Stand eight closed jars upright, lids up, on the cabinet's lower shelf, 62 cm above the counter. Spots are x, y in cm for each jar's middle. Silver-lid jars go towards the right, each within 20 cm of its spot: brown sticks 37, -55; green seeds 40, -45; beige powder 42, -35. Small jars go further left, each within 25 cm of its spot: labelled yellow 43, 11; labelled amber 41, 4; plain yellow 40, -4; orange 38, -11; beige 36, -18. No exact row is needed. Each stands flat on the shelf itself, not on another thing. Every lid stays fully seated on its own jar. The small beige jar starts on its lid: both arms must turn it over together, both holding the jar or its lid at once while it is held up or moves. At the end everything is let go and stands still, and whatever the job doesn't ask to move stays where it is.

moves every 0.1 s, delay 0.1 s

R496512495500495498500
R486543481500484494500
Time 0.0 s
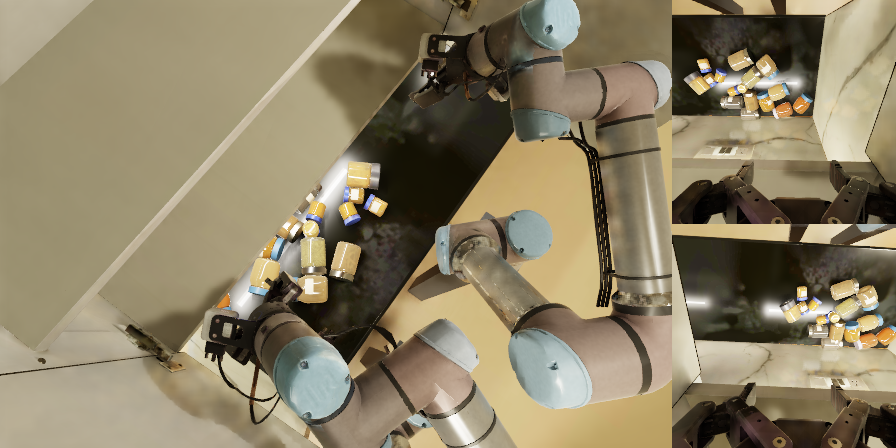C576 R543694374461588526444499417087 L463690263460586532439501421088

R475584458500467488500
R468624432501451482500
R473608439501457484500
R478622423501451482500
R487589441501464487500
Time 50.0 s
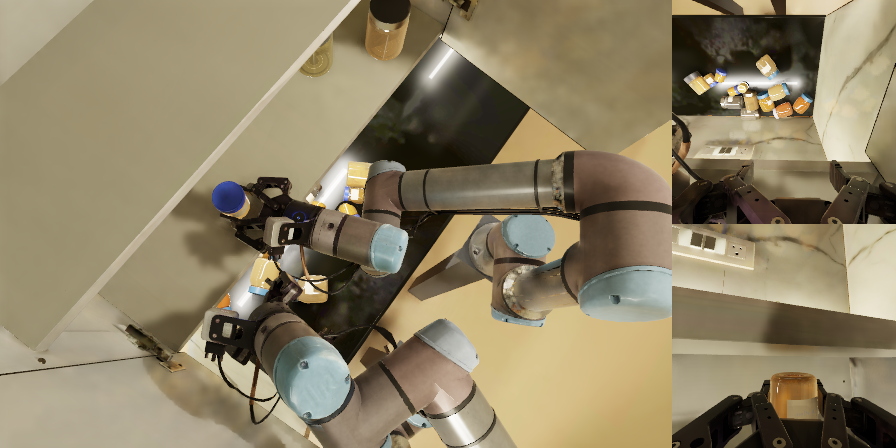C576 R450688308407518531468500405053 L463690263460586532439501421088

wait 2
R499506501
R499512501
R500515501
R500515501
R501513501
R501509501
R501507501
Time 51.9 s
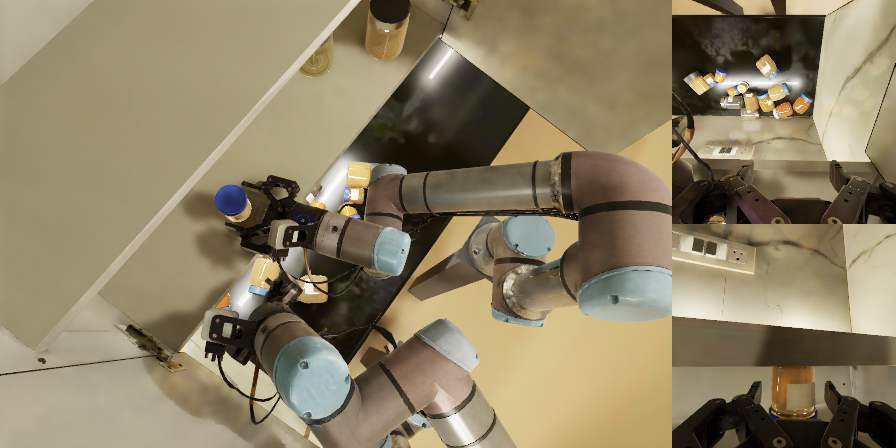C576 R453689307407518532468500405076 L463690263460586532439501421088

R519485494
R519485494
R516488495
R511491496
R507495497
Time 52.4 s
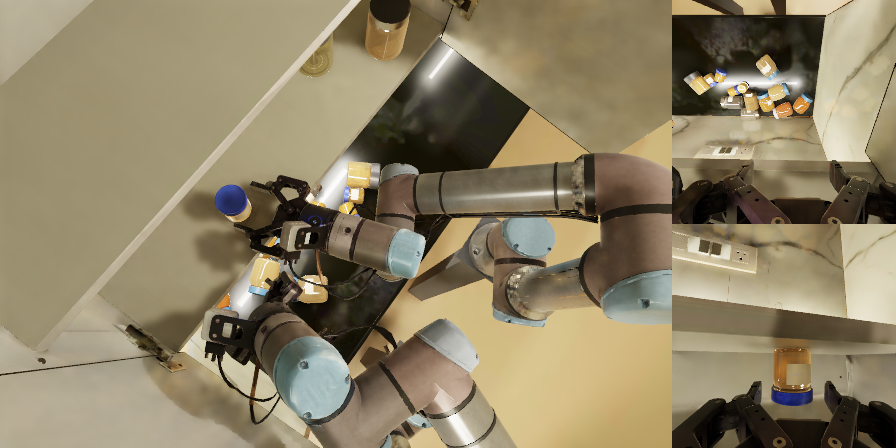C576 R458685306407517532468500405076 L463690263460586532439501421088

R504498498
R502499499
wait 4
R510504498501500499500
R535514494503501498500
R567527488505501496500
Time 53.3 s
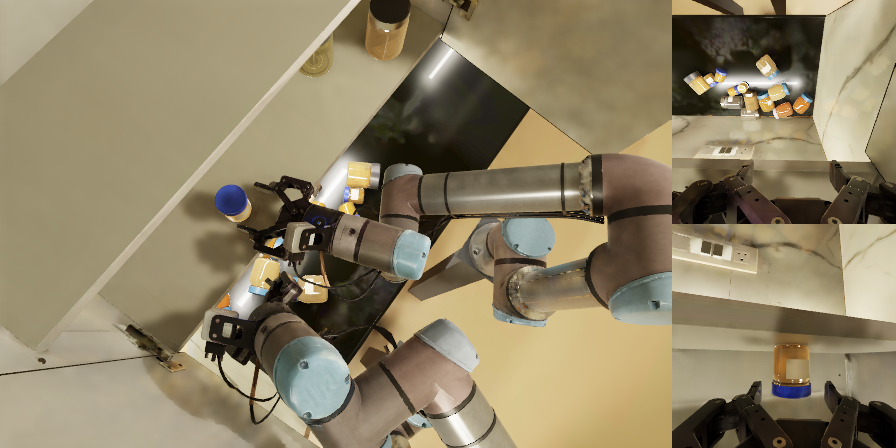C576 R460685305407518532468500405076 L463690263460586532439501421088

R595540485508502494500
R607547485508502493500
R596544488508502494500
R569533492505501495500
R543521496504501497500
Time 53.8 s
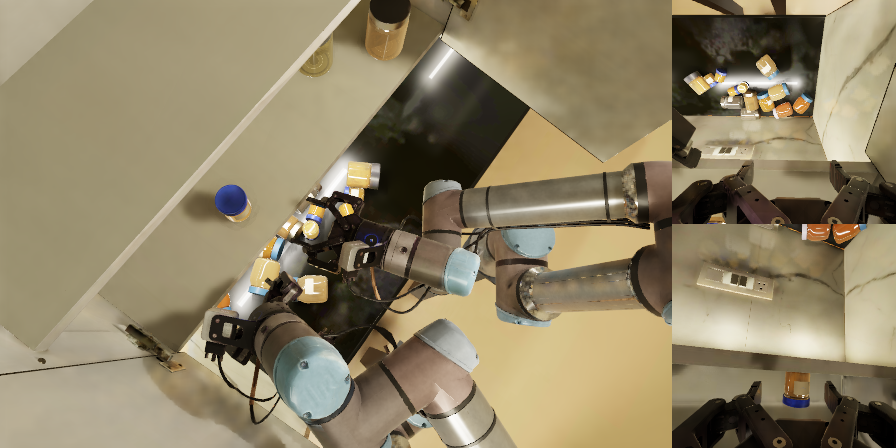C576 R487696301409521535466509406076 L463690263460586532439501421088

R523512498
R511506499
R505503499
R502501500
hold
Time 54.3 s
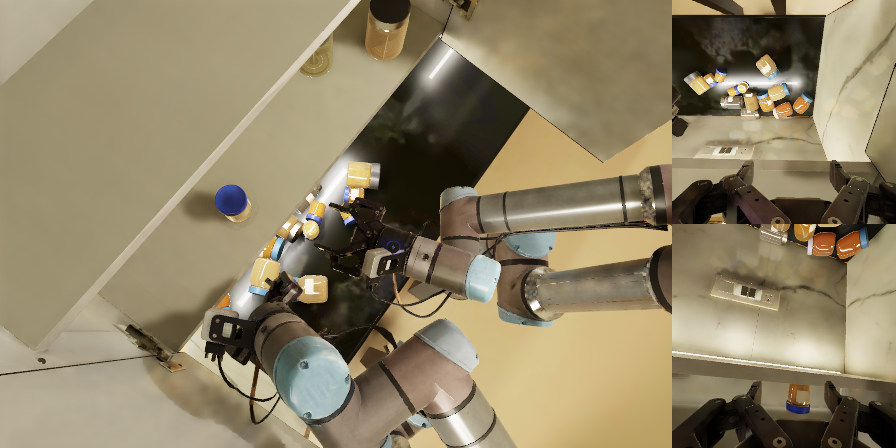C576 R492699301409522536466511407076 L463690263460586532439501421088

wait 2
R497506503499500499500
R489523510497502495500
R477550523493505490500
R467584538488509483500
R461619555483513476500
R469602547485512480500
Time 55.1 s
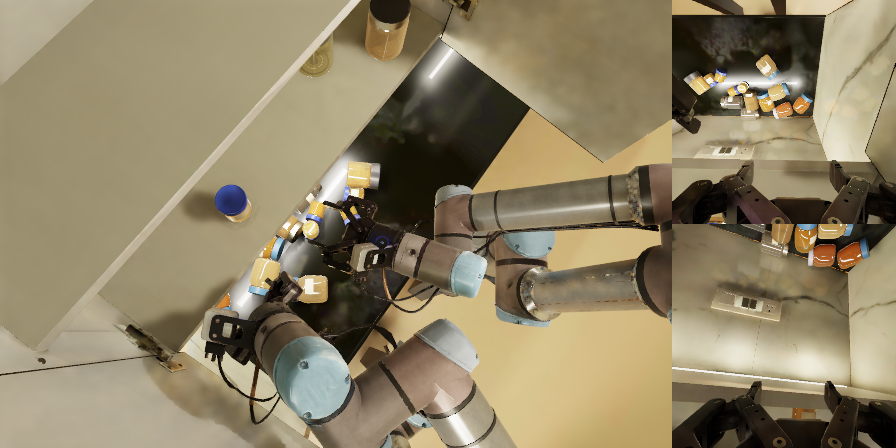C576 R487713307414533538462509408076 L463690263460586532439501421088

R473626558481515476500
R483595544485512482500
R490623555480517478500
R495595543484513483500
R505627554479519478500
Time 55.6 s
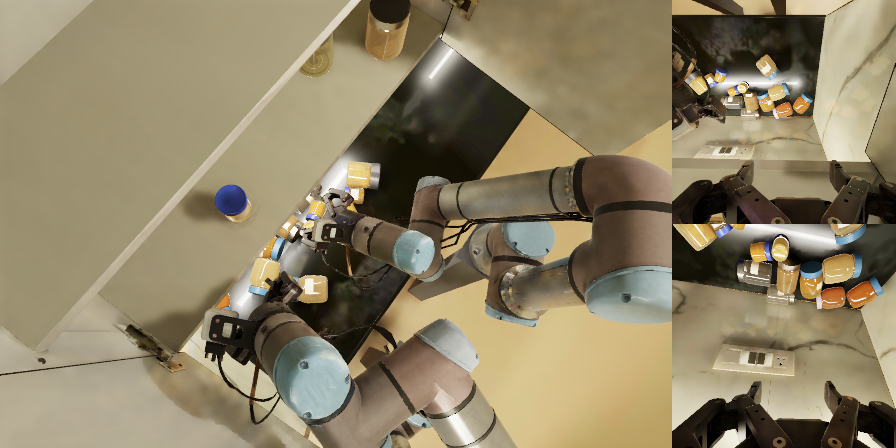C576 R480747322430558542450503413076 L463690263460586532439501421088

R507599541483515483500
R521629550478521479500
R519599538482516484500
R534625543477522480500
R529596531482517484500
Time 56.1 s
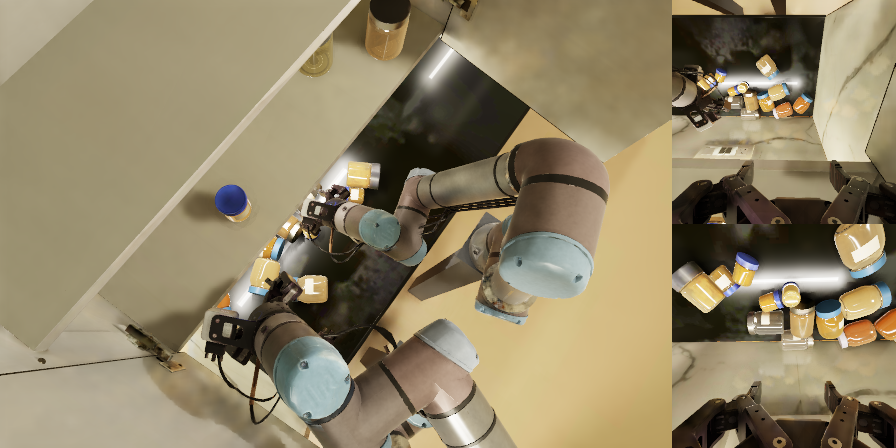C576 R484780336451578539436498424076 L463690263460586532439501421088

R544617532478522481500
R558629529474526479500
R549605522479522483500
R558608516477524482500
R560600509478524483500
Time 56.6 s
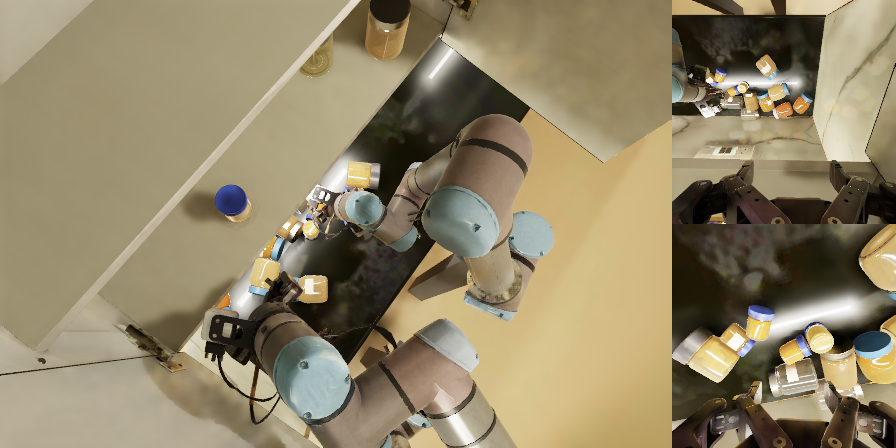C576 R498814345476593528419496441076 L463690263460586532439501421088

R559591504479522484500
R549572501483518487500
R534548499489513491500
R520529499493508495500
R510515499497504497500
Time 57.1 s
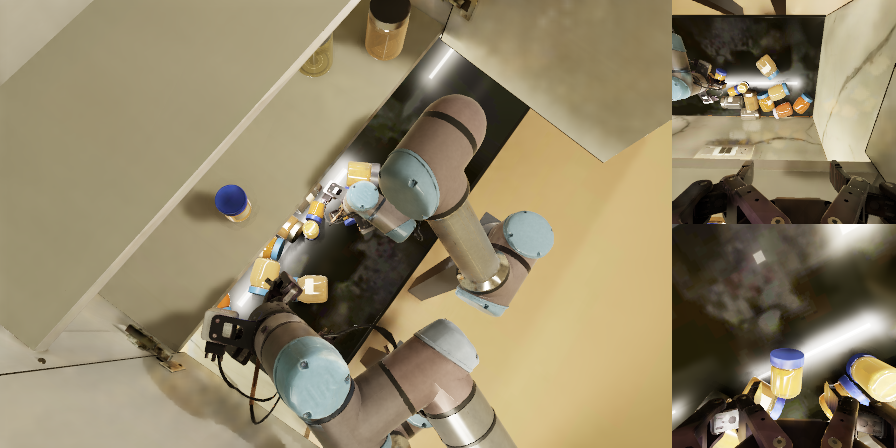C576 R512836346493599514409500458076 L463690263460586532439501421088

R505508499498502499500
R502504500
R501502500
hold
hold
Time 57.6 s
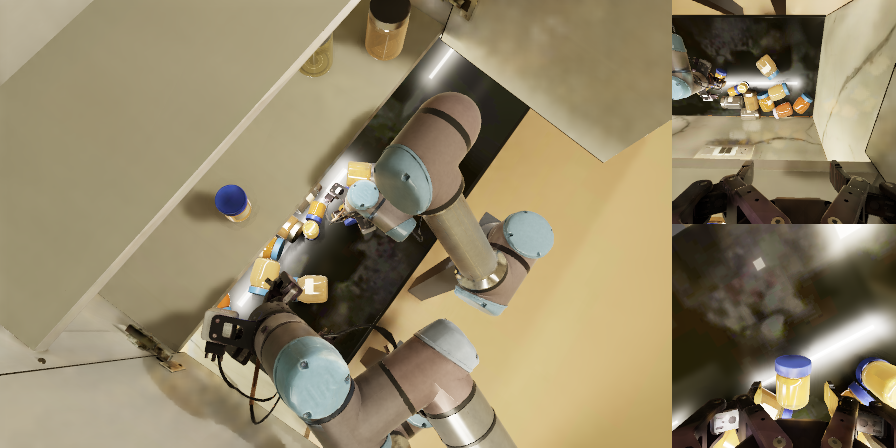C576 R513838346494599513409500460076 L463690263460586532439501421088

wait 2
R498506501500500500491
R497512502500500500491
R495515503500500500491
R495518504
R496521504500500500494
R497522504
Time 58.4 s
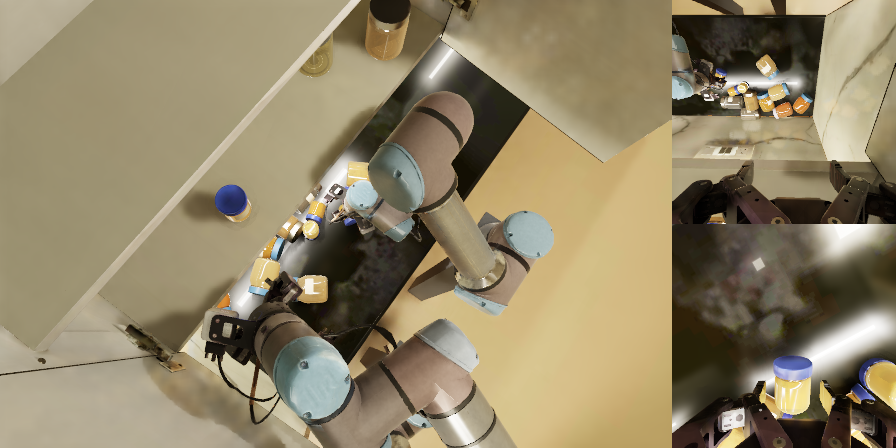C576 R513842346494599512409500460067 L463690263460586532439501421088

R497523504
R497524504
R498523504
R498519503
R498516503
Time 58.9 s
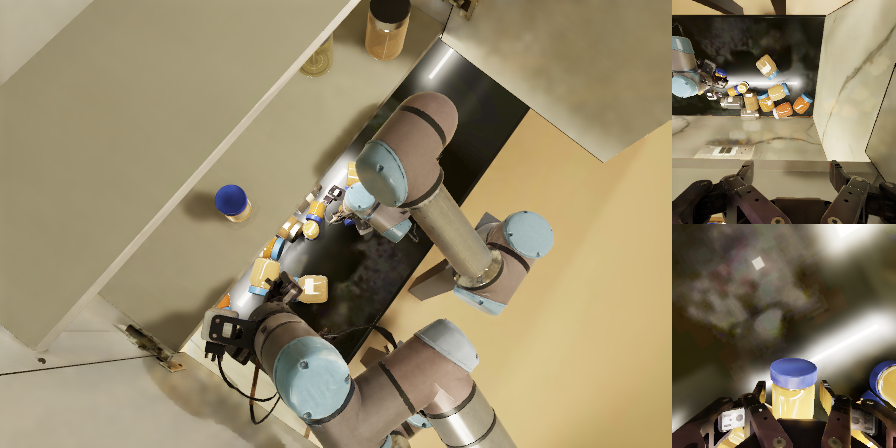C576 R512849347494599512409500460067 L463690263460586532439501421088

R498514502
R499509502
R499505501
R499501501500500500460
R499499500500500500460
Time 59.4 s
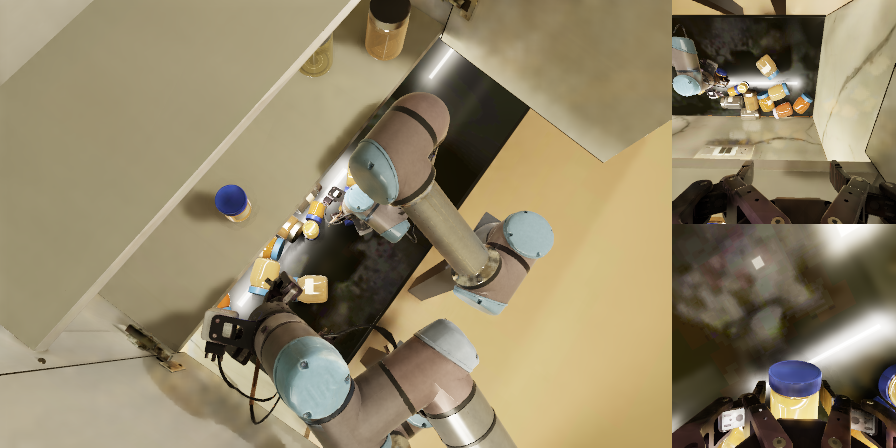C576 R512852348494599512409500460066 L463690263460586532439501421088

R499498500501500500460
R499497500
R498497500501500500460
R498496499501500500460
R499496499500500500460
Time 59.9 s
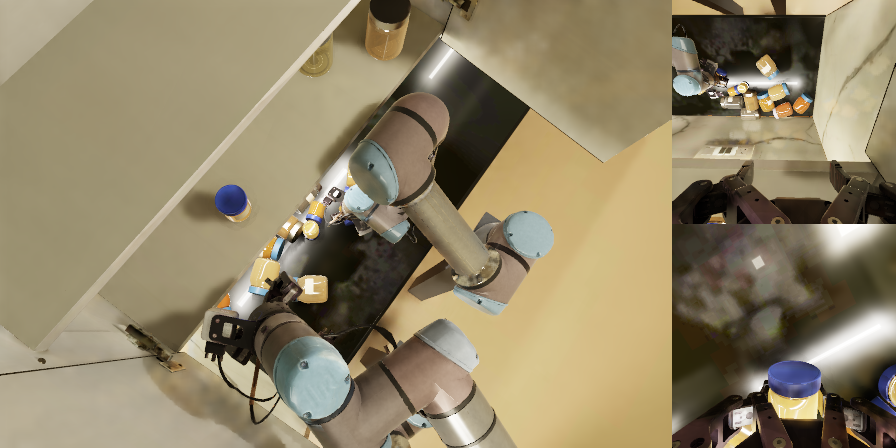C576 R512851347494599513409500460052 L463690263460586532439501421088

R499496499500500500460
R498492497
R497487494
R496483492
R495480490
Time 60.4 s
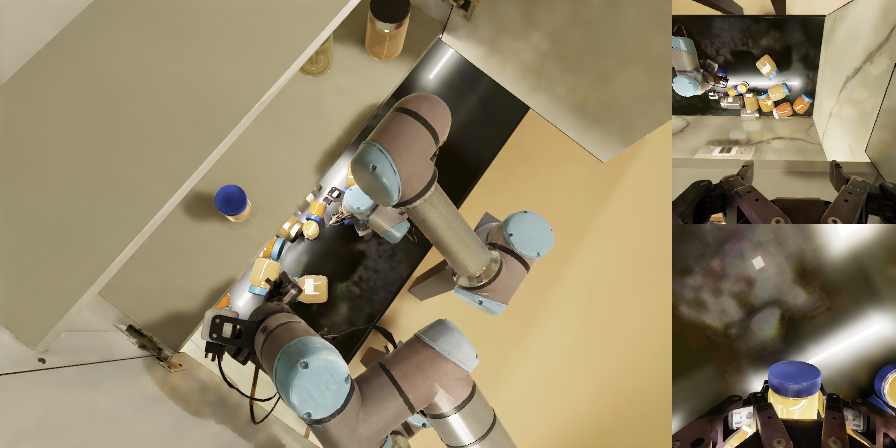C576 R511849346494599513409500460052 L463690263460586532439501421088

R495478489
R496481491
R497486494
R498491496
R499495498
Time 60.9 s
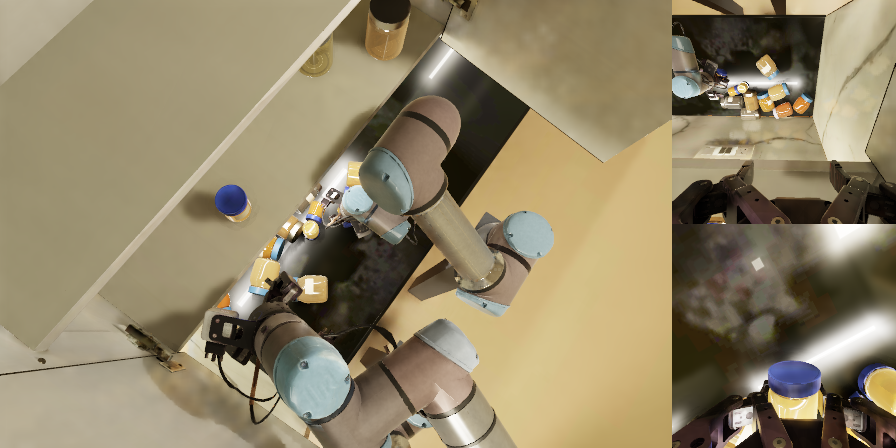C576 R510844344494599512409500460052 L463690263460586532439501421088

R499497499
R499498500
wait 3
R498496501
R495490502502503502490
R489480503503506504490
R482467504505509508490
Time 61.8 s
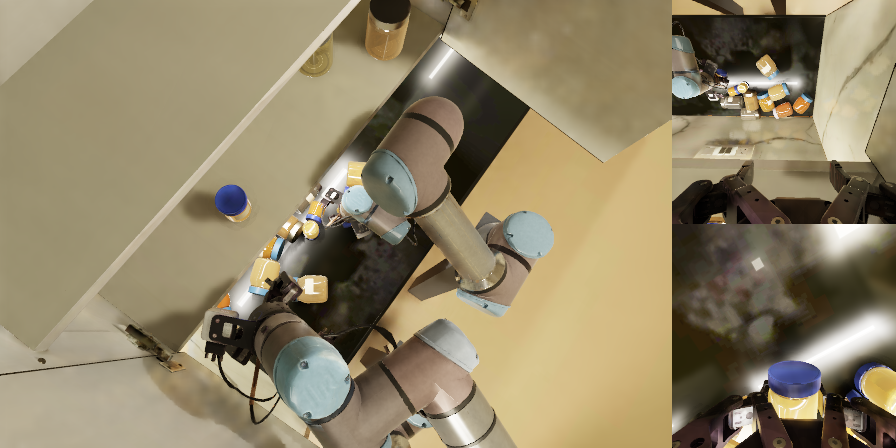C576 R509842344494599513408499461052 L463690263460586532439501421088

R475452505506513511490
R469437505507517515490
R464422504507520519490
R462408502507524522490
R462396498507526526490
